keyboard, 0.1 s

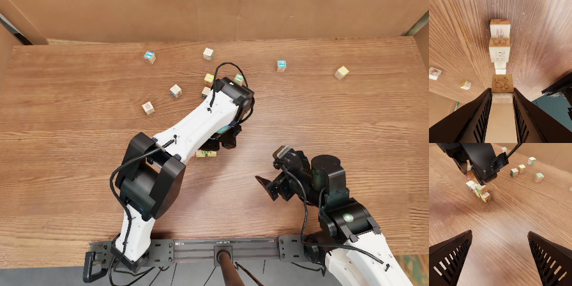R 160 667 157, -52 64 56, 73 0 68, 94. L -55 677 234, -46 89 -3, 4 -1 -100, 29. Camera 790, 0 95 32, 100 0 0

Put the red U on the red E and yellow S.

L> f1 x11
